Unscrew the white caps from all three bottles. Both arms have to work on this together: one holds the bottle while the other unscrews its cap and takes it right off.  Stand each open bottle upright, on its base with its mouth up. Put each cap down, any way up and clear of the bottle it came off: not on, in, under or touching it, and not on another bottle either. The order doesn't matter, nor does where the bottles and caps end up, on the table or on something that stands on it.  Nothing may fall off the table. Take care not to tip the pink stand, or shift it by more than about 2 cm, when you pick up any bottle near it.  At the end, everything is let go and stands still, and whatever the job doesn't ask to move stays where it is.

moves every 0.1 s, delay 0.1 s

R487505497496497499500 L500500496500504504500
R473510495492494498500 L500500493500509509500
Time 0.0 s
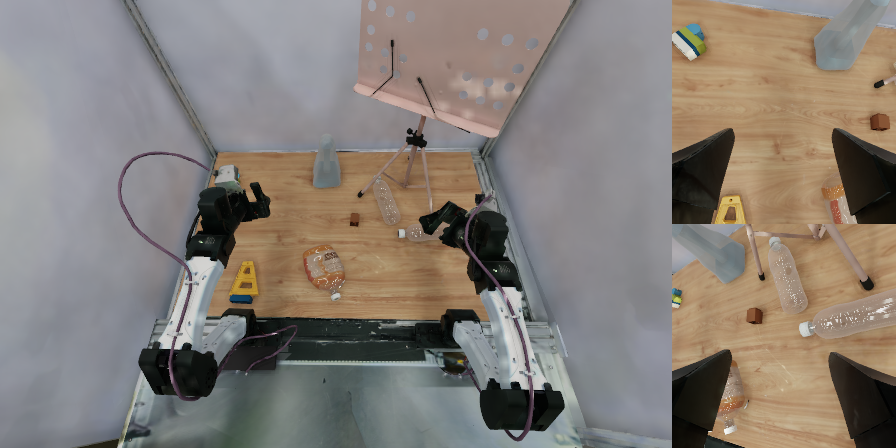C561 R564686354479544588584553493091 L433678373510539591598482497090

R455517484488489495492 L502498487500516514500
R446520476485487492492 L502495483502522519500
R446522469484487488488 L503492480504525521500
R449522466485489486493 L504489479505527522500
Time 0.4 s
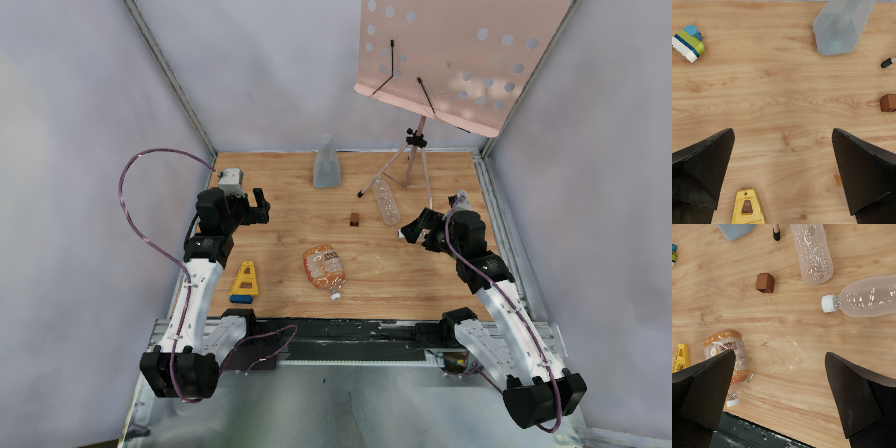C561 R545692347464556575588548506082 L433680369518543589598495483090

R452523465486492484490 L506489480506529522500
R454525464488493482494 L506490480506529523500
R455524463492495481491 L507488481507530522500
R456523463495496481494 L508487481509531522500
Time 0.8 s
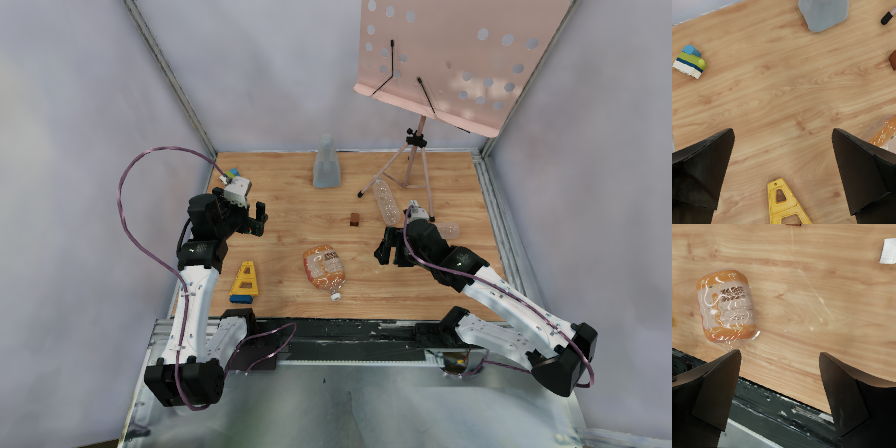C561 R526700333462572558592534518071 L433680363530546584590514460090

R457521461500497481500 L508487481510531521500
R457520461503497481500 L509488481510531521500
R457516459507497483500 L510489482510530519500
R457516459510497485500 L510489482510529518500
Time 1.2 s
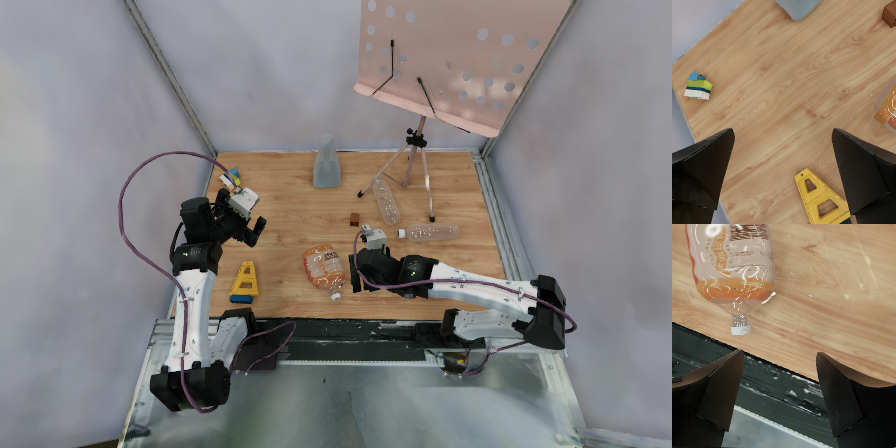C561 R508709317469581550594516531067 L434679359542548577573533440090

R462517461512497488500 L510490483511528516500
R467518465513497490500 L511490482511528515500
R480517488511501494500 L511489486510523510500
R489516507509503497500 L510487489509518506500
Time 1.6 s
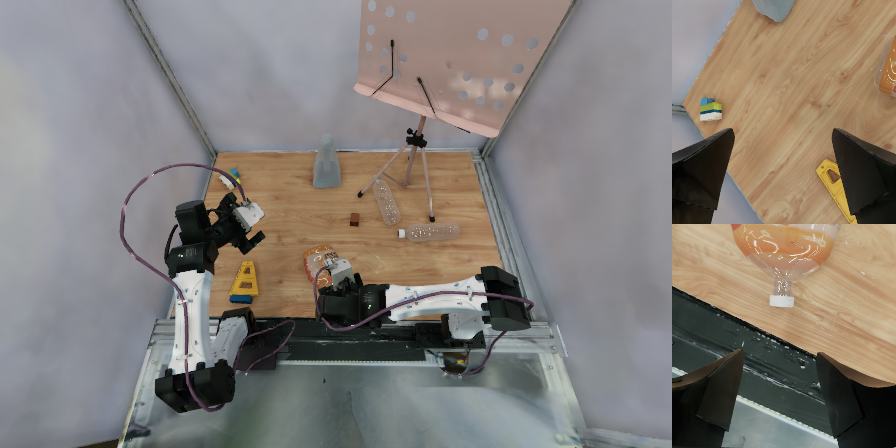C561 R494716302473581552590502543067 L435679355551550570553546429090

R497508517507505499500 L508488493506512503500
R499502517506505501500 L507488495505508501500
R503502514506504499500 L506488496504505500500
R505503511505504498500 L505489497503504499500
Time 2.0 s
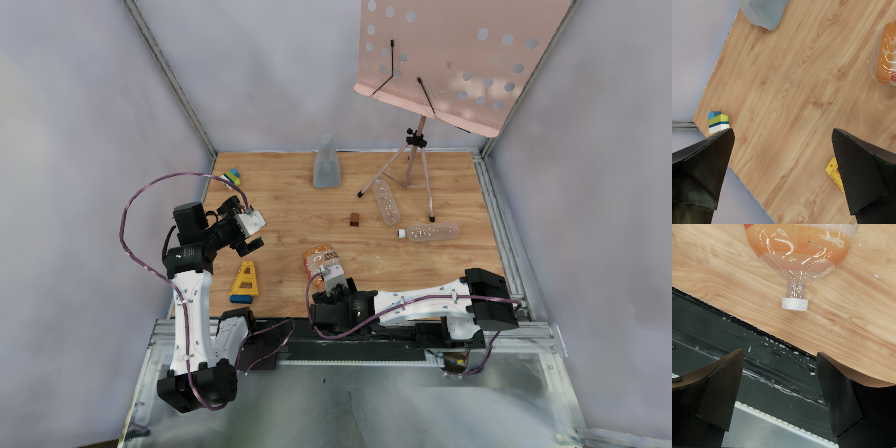C561 R492717303473579554591503541067 L436679354555549568545550427090

R506504511505503497500 L504490497503503499500
R506504510505503497500 L503494498
R506503509504503498500 L501498499
R505502507503502498500
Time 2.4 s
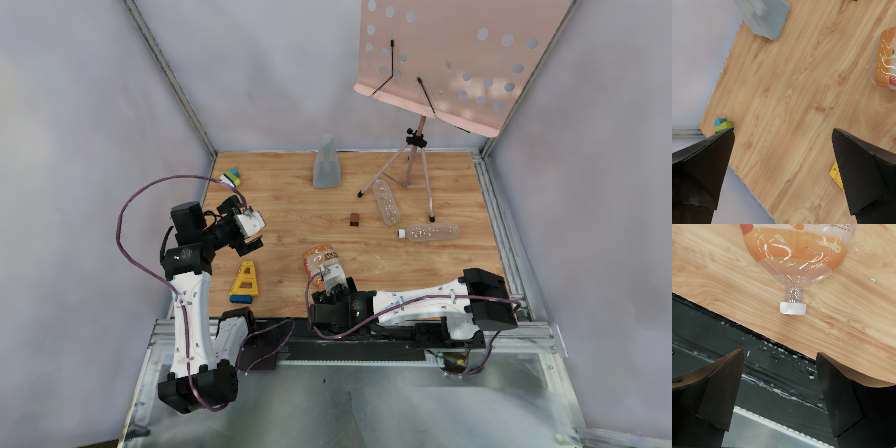C561 R493718305474578557592501540067 L437676353557546567544552427090

R504502504
R502501502 L499502501
hold
hold
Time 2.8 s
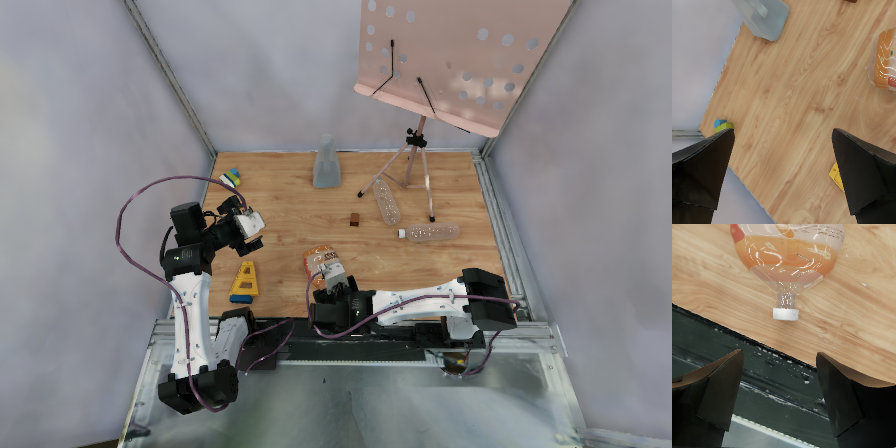C561 R493718306476577559592499539067 L437676353558546567544552427090

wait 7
R500511503
R500522506499501500500
R496533514
R489536519
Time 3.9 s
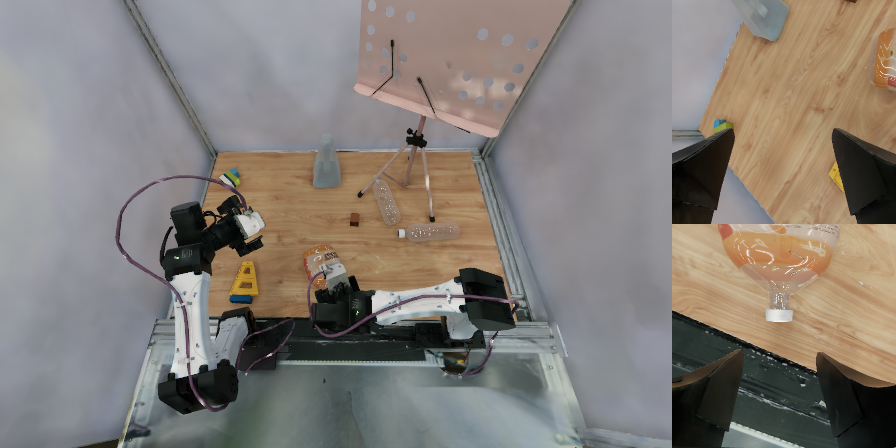C561 R496724308480578559593496537067 L437676353558546567544552427090

R482530519499499504500
R478524517499497505500
R478514510499496506500
R481508506499496505500
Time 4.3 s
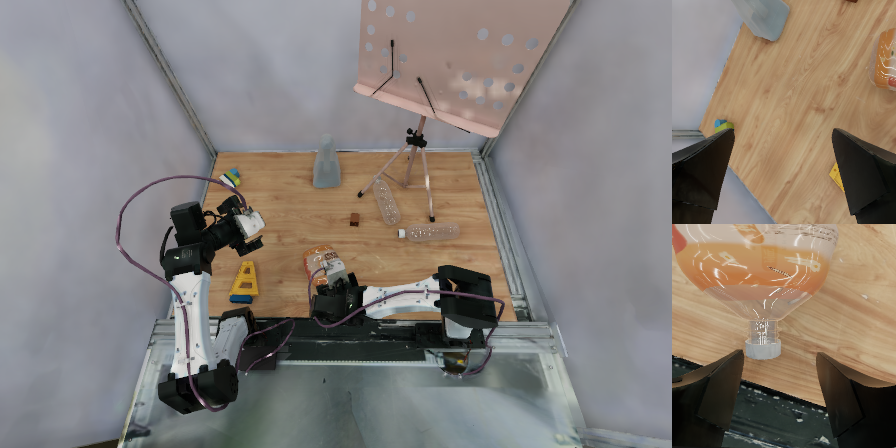C561 R494734315482578560594495534067 L437676353557546568544552427090

R485503501499496505500
R488500499499496504500
R490499498499496503500
R491499497498496502500
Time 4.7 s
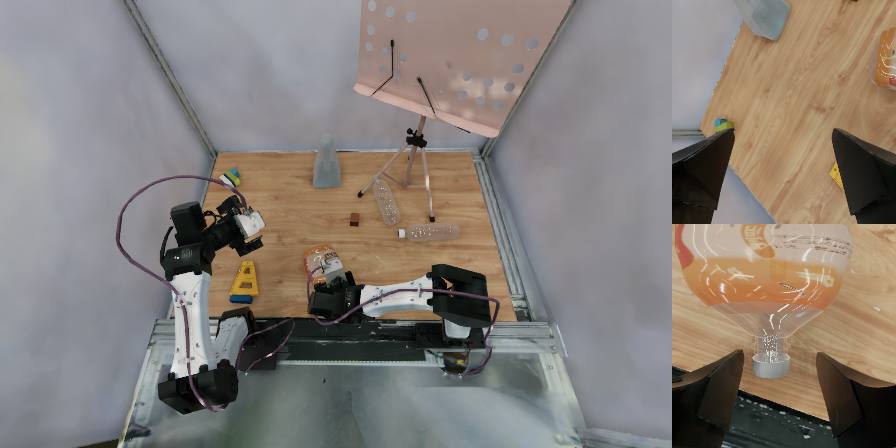C561 R493735316480577561594497535067 L437676353557547568544552427090

R492499497498497502500
R493499497498497502500
R493499498499498502500
R495499499
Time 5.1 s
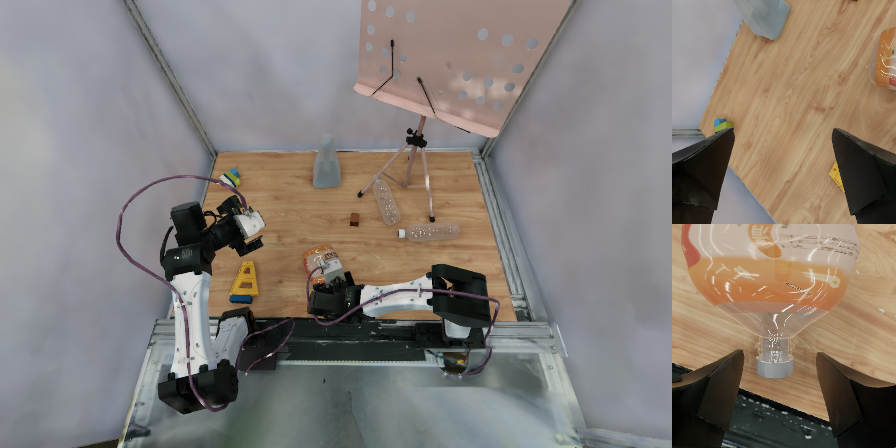C561 R492735315478577559593498537067 L437676353557547568544552427090

R496498499
R498499500
hold
hold
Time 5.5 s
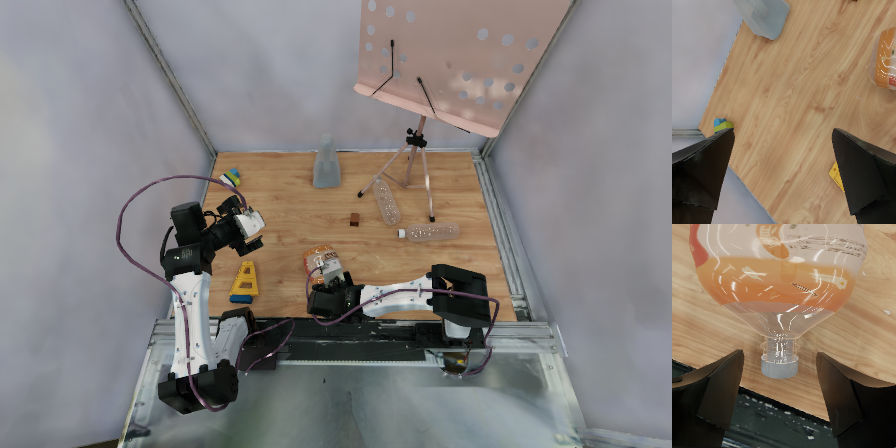C561 R491735315477577559593499537067 L437676353557547568544552427090

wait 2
R499499500500500500460
R499499500500500500460
R499499500500500500460
R499498500500500500471
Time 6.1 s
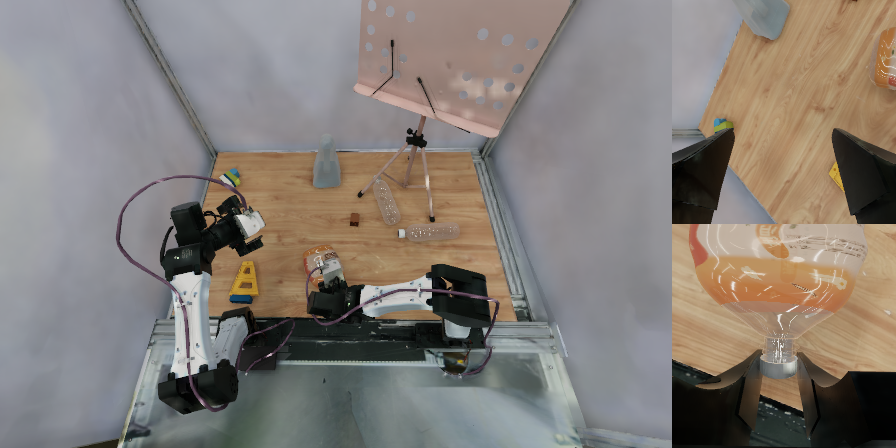C561 R491735315477577559593499537029 L437676353557547568544552427090

R499498500500500500472
R499498500500500500473
R500499500500500500473
R501488500
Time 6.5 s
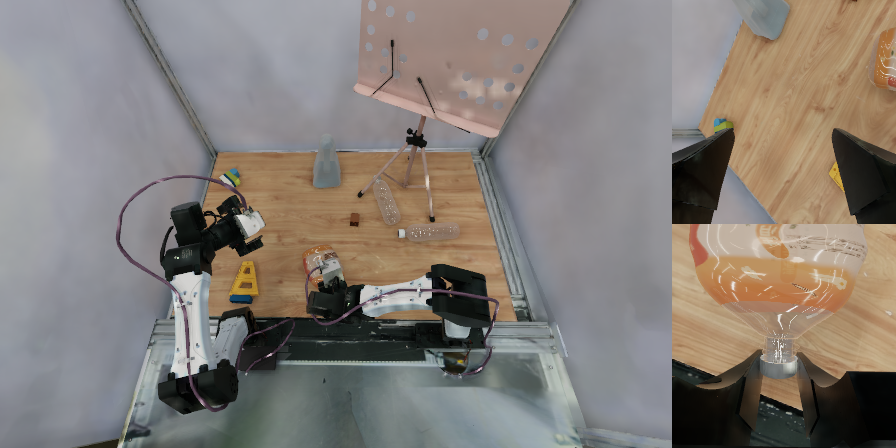C561 R490735315477577559593499537029 L437676353557547568544552427090

R501478500
R501460500 L501500500500501500500
R501444501 L503501500501502501500
R504438512491499502490 L514506499505510504500
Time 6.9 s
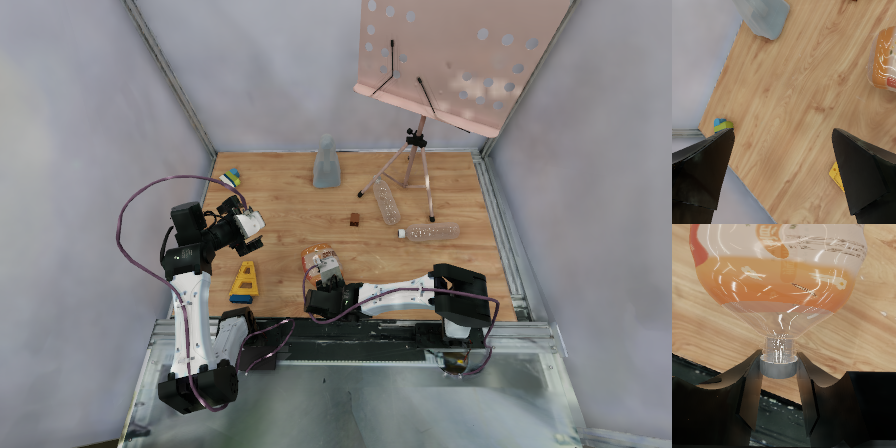C561 R489728315477578559593499538029 L437676353557547567544552427090

R506439524484498502490 L525510498510518508500
R511447535477496502490 L533513497515525511500
R514454535473492502490 L535510497520528513500
R513460527471487504490 L535507497523529513500
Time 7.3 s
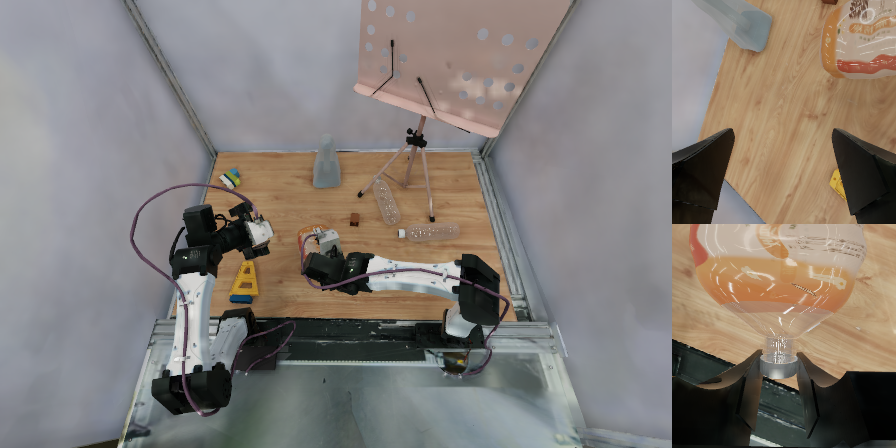C561 R489709329473584548594511533029 L445683352565548559527558423090

R511462523470484507490 L536506497525530513500
R507470518471482509490 L535506498525529511500
R505477513472481510490 L533505499525528510500
R504482503477482510490 L528501500522523507500
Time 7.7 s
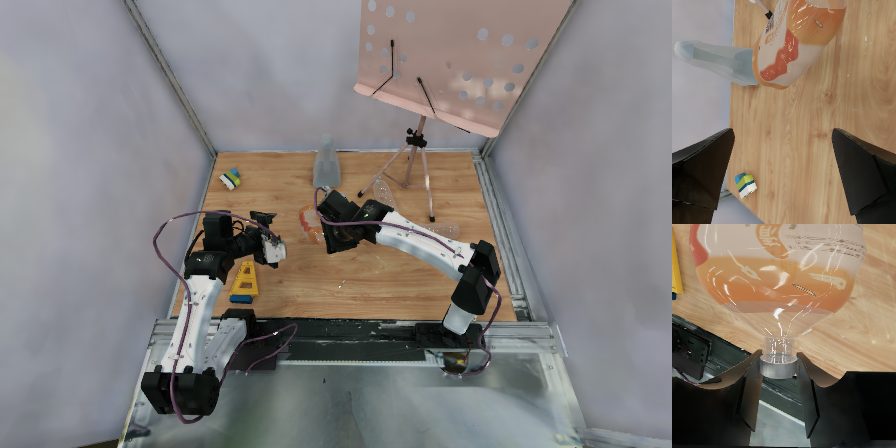C561 R492697343462589525589528535029 L455689351574547548499571430090

R503481496481484510490 L524498500519520506500
R501486489487487508490 L516494500514514503500
R499490486492491506490 L510494500510509501500
R498495487495493504490 L506494499507506500500
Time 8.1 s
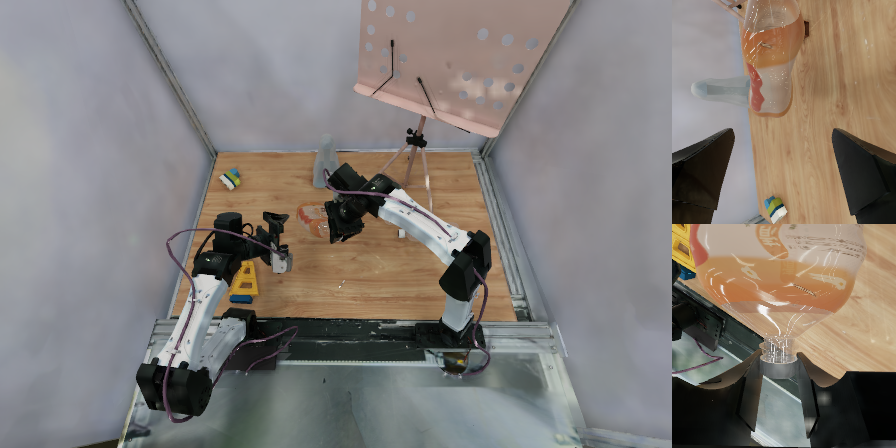C561 R493693345454588510583539539029 L459690351578546543487579440090

R498498489496495502490 L505494498505505499500
R498498491497496502490 L505494498504504499500
R497498492497497502490 L505494498504504499500
R497498494498498502490 L504494498503504499500
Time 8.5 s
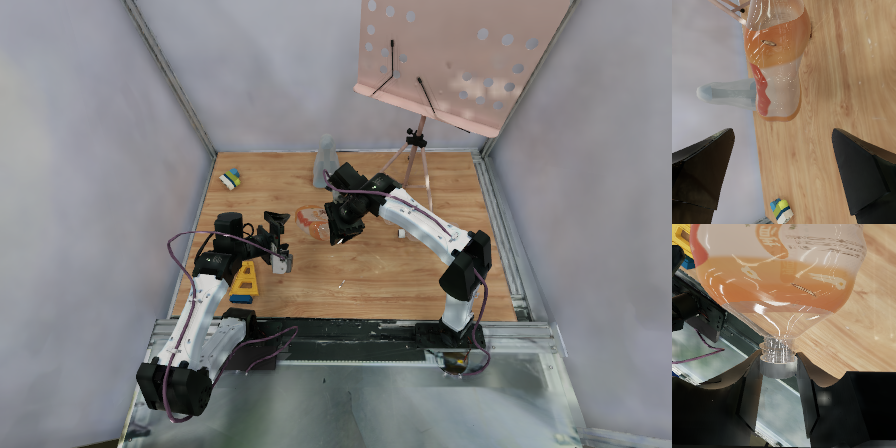C561 R493693344453588506582540541029 L460690351579545543486581442090

R498498496 L503496498502503499500
R498499498 L502497498
R499499498 L501499499
hold
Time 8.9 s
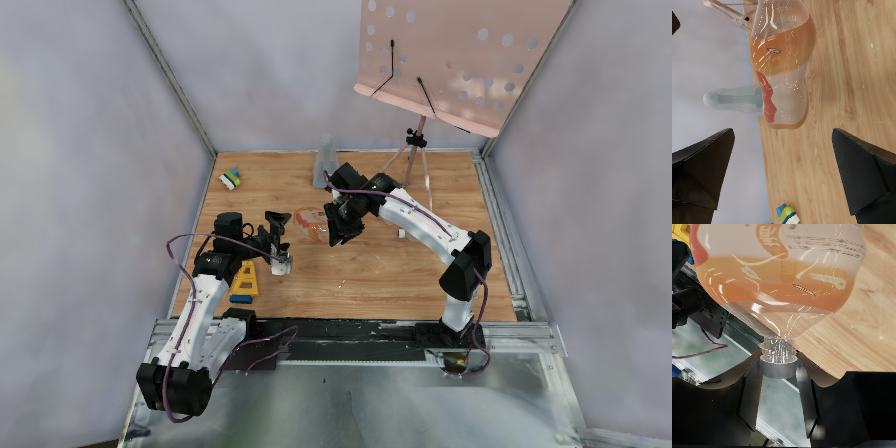C561 R493692343452588505581542541029 L461689350580543541485582445090

hold
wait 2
L512506506499499500500
L524512513497498500500
L537522522497497499500
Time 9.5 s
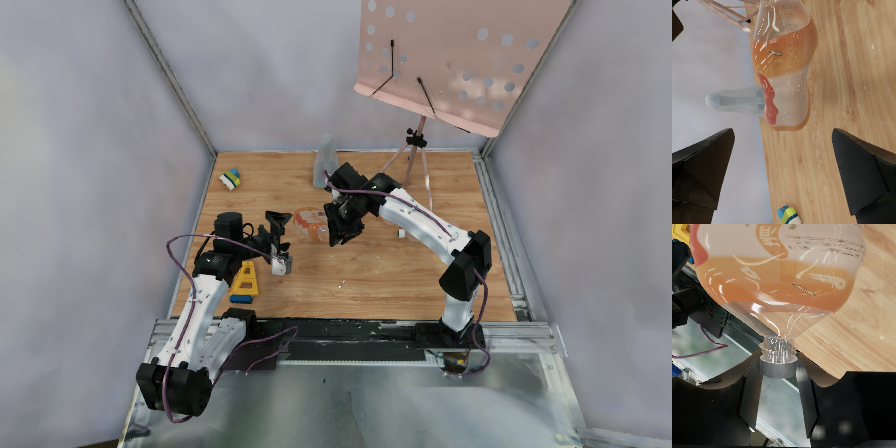C561 R493692343452588505581542541029 L465688350582542539483583446090

L541528531496493500500
L534527536497490500500
L529518537501489499500
L517505532504489498500
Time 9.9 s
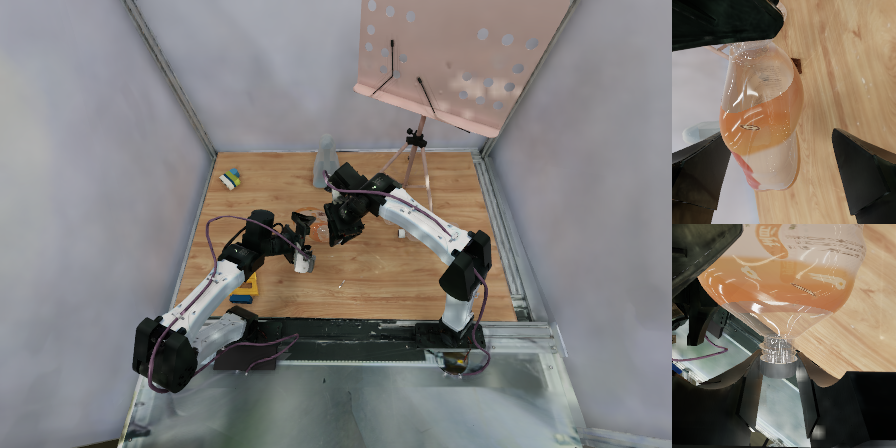C561 R493692343452588504581542541029 L479700354582547532479578441090

L511500526504490498500
L504499519503491498500
L500498514502493499500
L497498511502493499460
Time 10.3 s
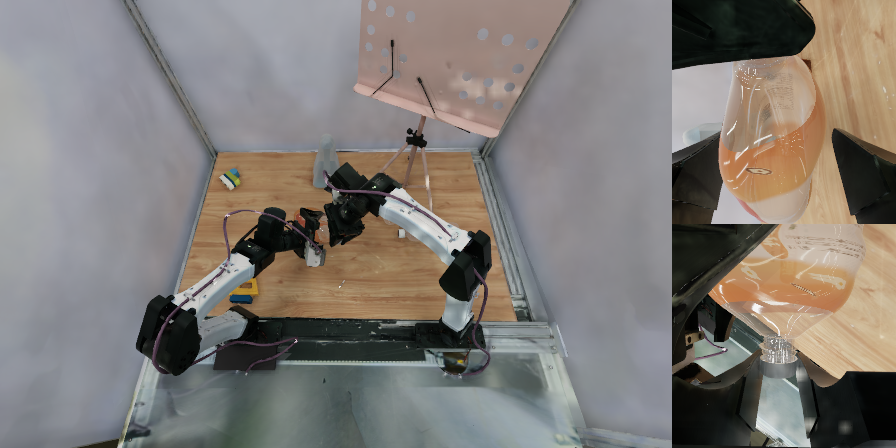C561 R493692343452588504581542541029 L483700359582544537483580442090

L496500509501494500460
L496501508500494500460
L497500507500495500460
L497500507500495500460
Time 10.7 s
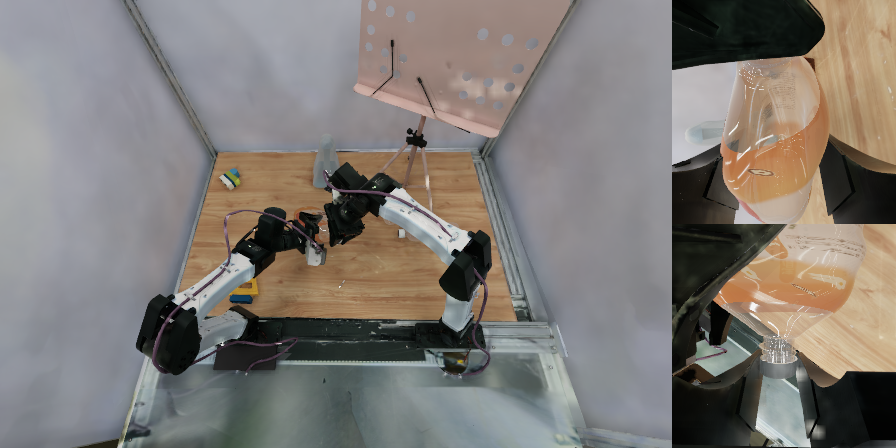C561 R493692343453588505581542541029 L482700360581544538484580442058

L497499506501496500460
R500499499500499501529 L497499505501497500490
R499499499500499501529 L498499504
R499499499499499501527 L499499503
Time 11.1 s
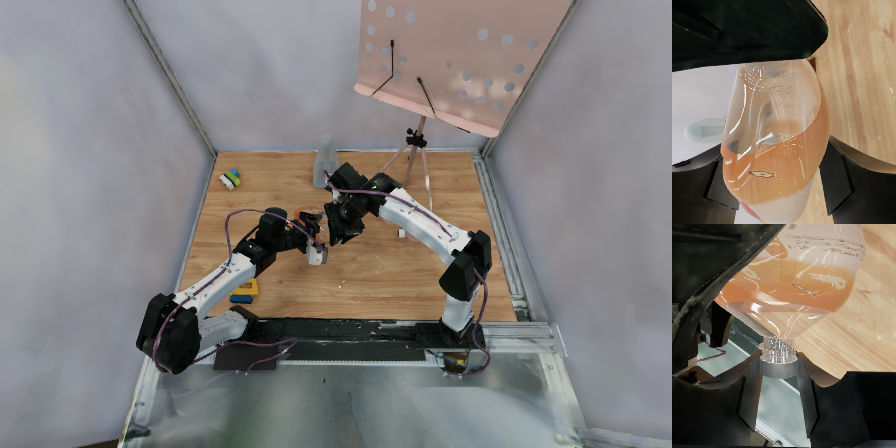C561 R493693343453588506581541541054 L482700361580544541486580442058

hold
L501501498
L501501497
L501501497
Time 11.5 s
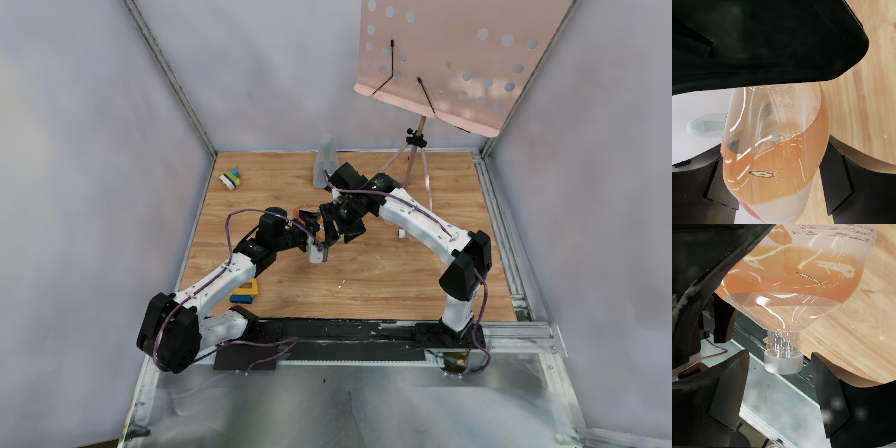C561 R492692343452588505581542541057 L482700362579544542486581443058

R507491495 L500501497
R515483491 L500501497
R530473494498507501500 L492501501501496497490
R544465498495515503500 L483502506502490493490
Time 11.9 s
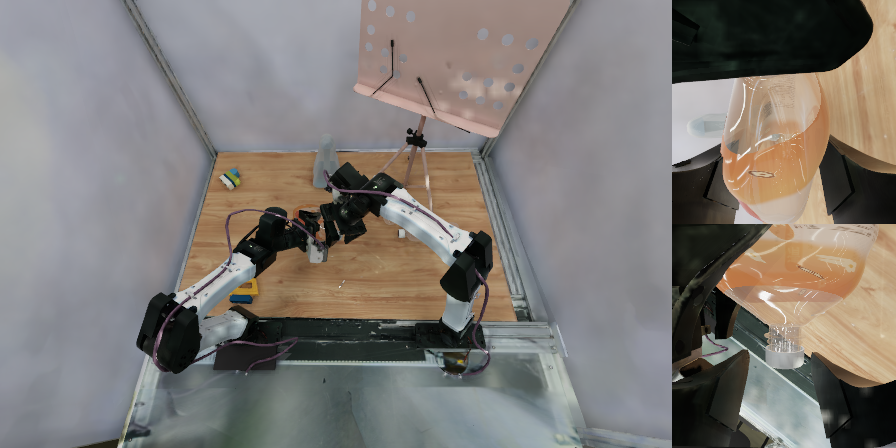C561 R494690341451587504580543541057 L482700361579544542486581443058

R547471514490526507506 L473500509504484489490
R544484525484535509506 L468492513507480485490
R520497528478538511508 L476484523509476483490
R496503528475538514500 L484482532510474482490
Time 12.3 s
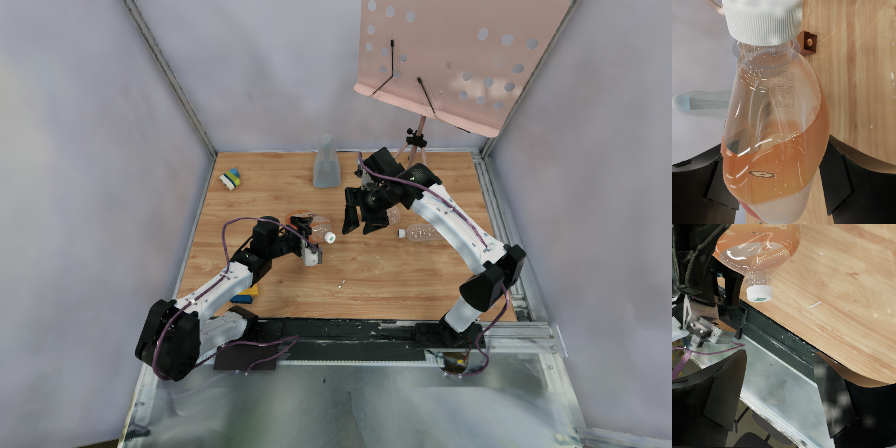C561 R509680347446583513584552514063 L473705362576538554502581441058

R479499532476538518506 L491483537509472480490
R473496537477539520500 L494486537509470479490
R478496545477541520500 L493484532509470478490
R482496549476542520500 L490478530511469477490
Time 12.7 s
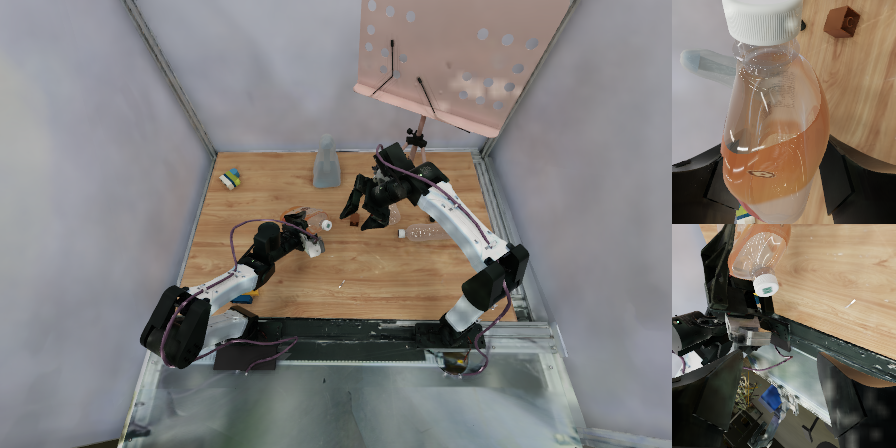C561 R503677354437576518572565477068 L472708370565527571525581446058

R480497544476539519500 L489474531512470478490
R476497538477536518500 L491475532511470478490
R474504530482526514500 L492477525510476481490
R474511524486518510500 L492475519510480483490
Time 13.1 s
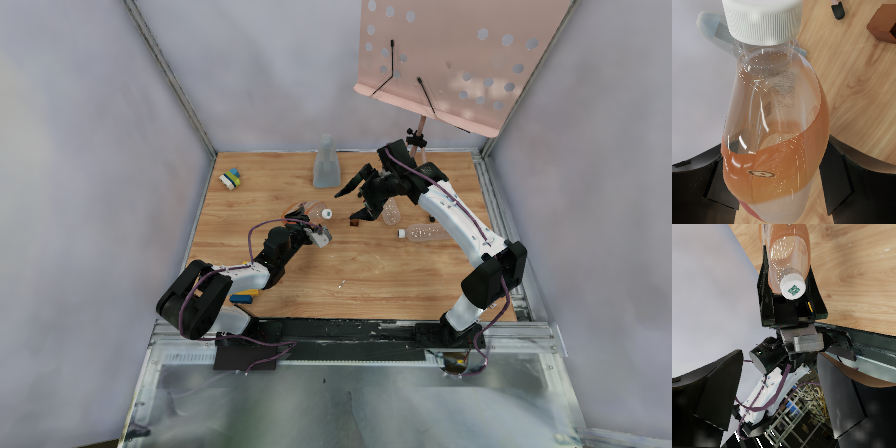C561 R499673364432568527547568444068 L471710377549518585546578457058

R481515518491511505500 L493469515510486486490
R486516512493507502500 L495468512510490489490
R492514509496504500500 L498474509508494492490
R495513508497503500500 L500478507506496494490
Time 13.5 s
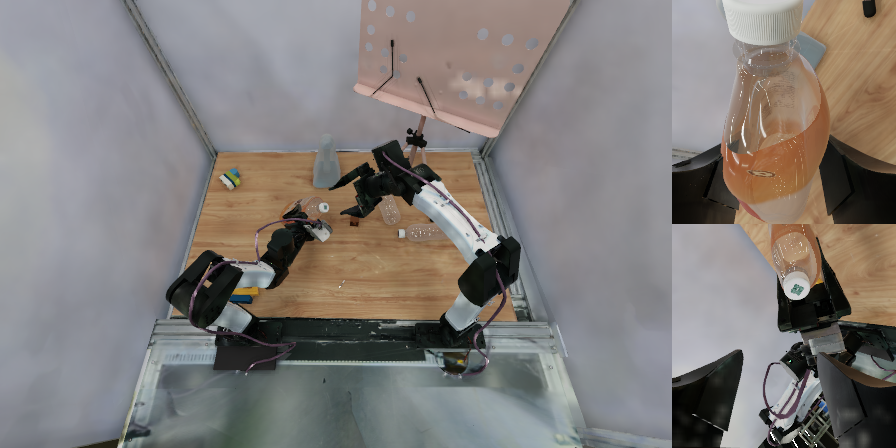C561 R495674367430566528539567437068 L469707379542510590555576466058

R496514507497503499500 L501481506505497495490
R496514507497502499500 L501482506505497495490
R497514505497502498500 L501484505504497496490
R498510504 L501488503503498497490
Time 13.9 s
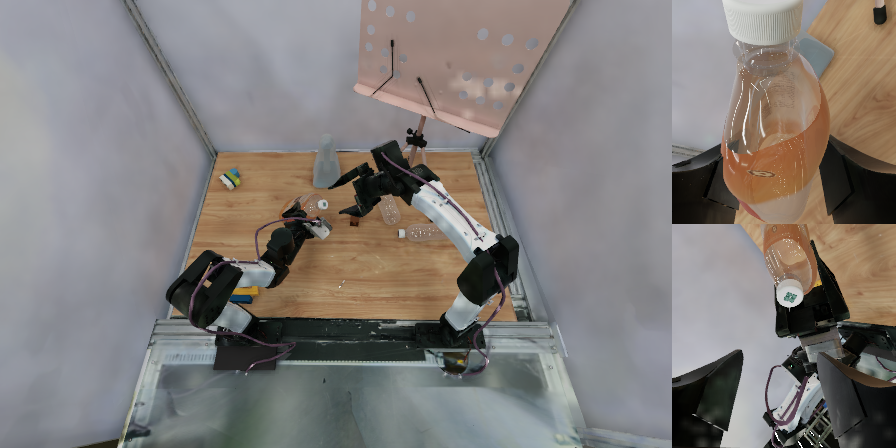C561 R494676368431567527538566435068 L469703380540506591558575469058

R500505502 L501495501
R500500500
hold
hold
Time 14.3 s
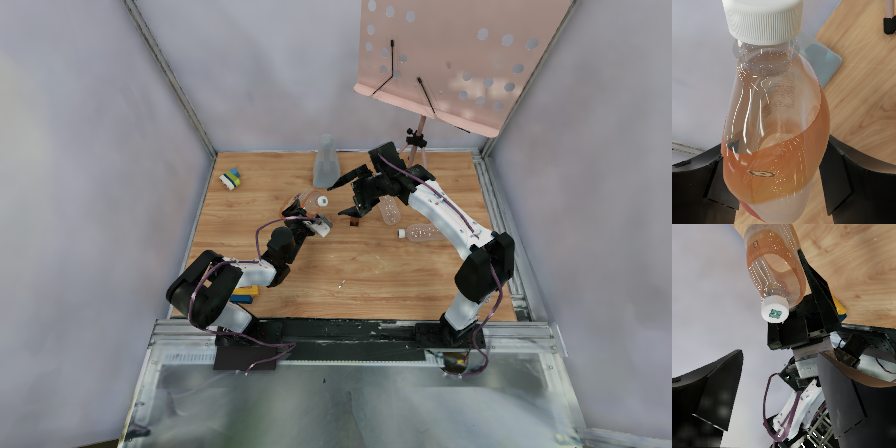C561 R494678369432568527538565434068 L469702381539504592560575471058

hold
hold
R501498499
R501498499
R501498499
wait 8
R497499501
R494500503
R487504506
R480509510
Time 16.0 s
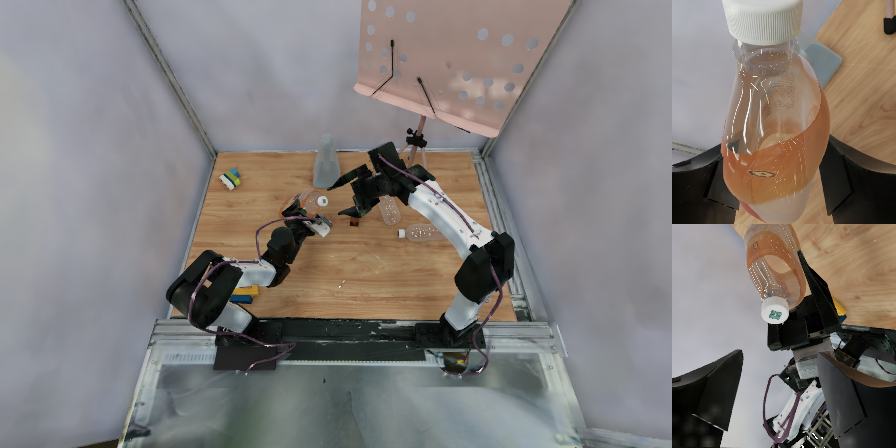C561 R494678368432568527538565434068 L469702381539504592560575471058

R475515513
R473520517
R476520517
R478515517
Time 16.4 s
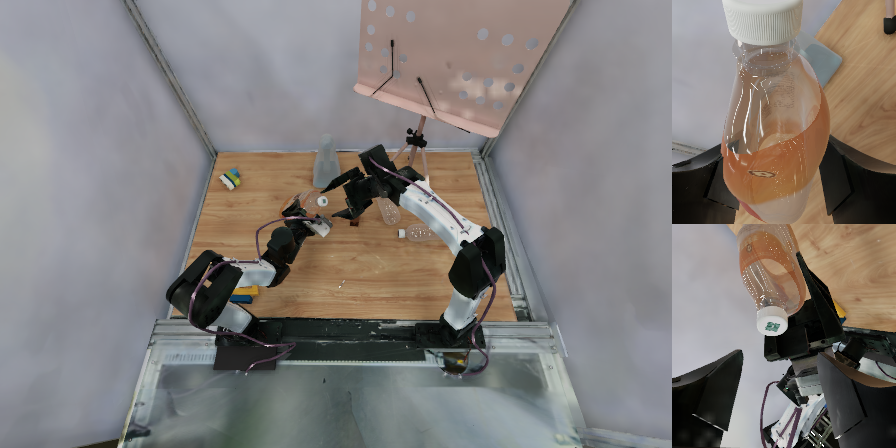C561 R488683370432569525540563434068 L469702381539504592560575471058

R482510515502502502500
R485507513502502502500
R489504511502502502500
R492503510
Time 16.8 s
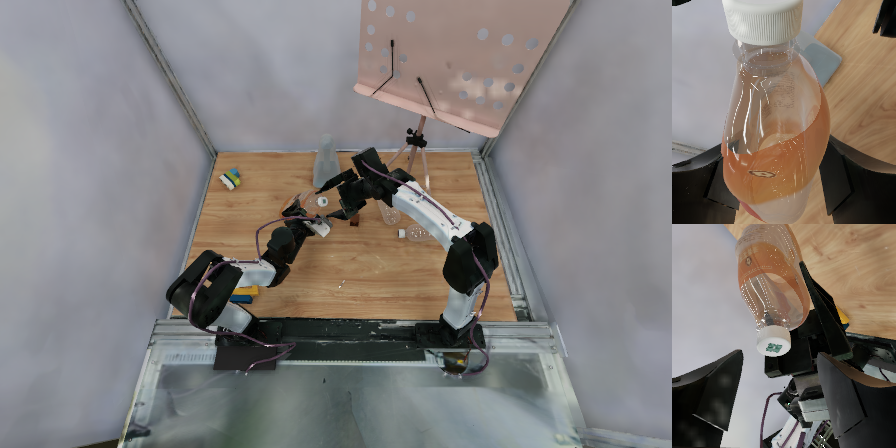C561 R484685371432568527539565434068 L469702381539505592560575471058

R493504508
R494505507
R494506507
R495506506
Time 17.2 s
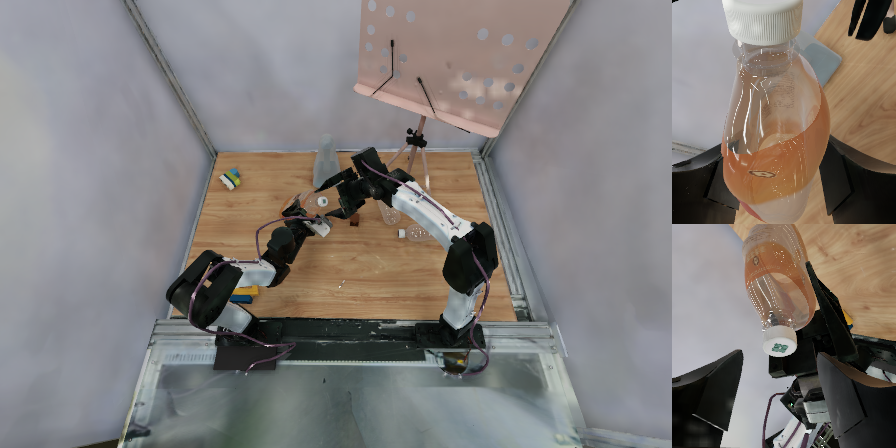C561 R484685372431567528538566435068 L469702381539505592560575471058

R495505506
R496502504
R498497503
R499495502
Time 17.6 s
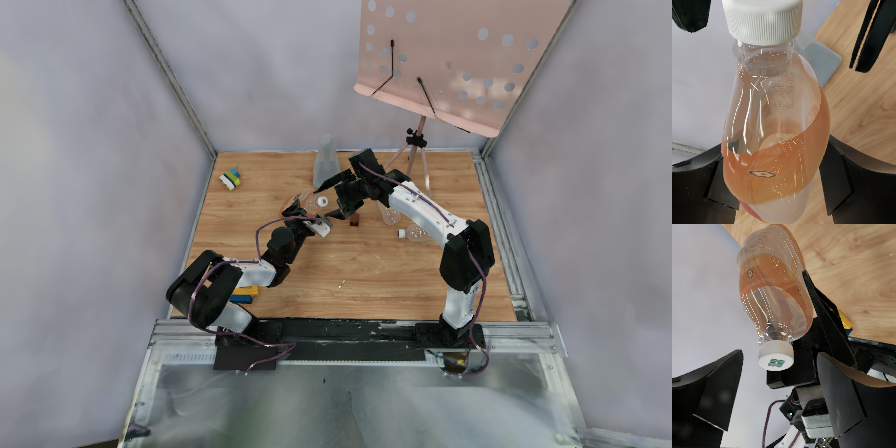C561 R483688373432568527538564434068 L469702381539505592560575471058

R500495501
R500498500
hold
hold
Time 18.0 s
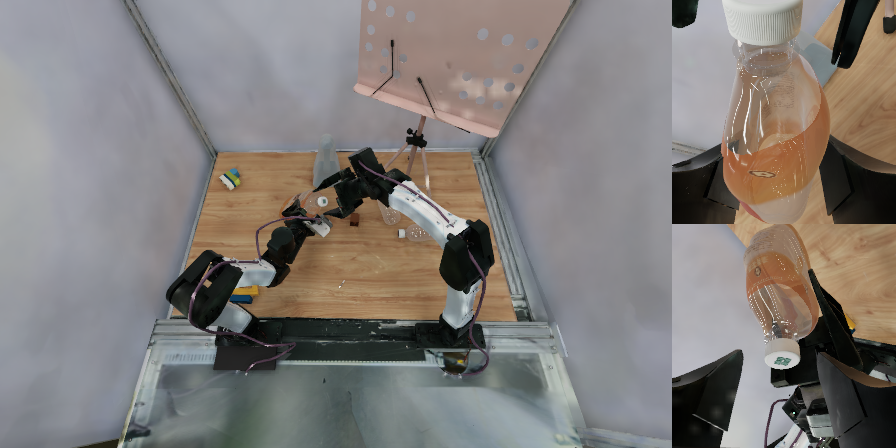C561 R483686374432567528538565434068 L469702381539505592560575471058

R501500499500500499460
R501499499500499499460
R501499499500499500460
R500499500500499500469
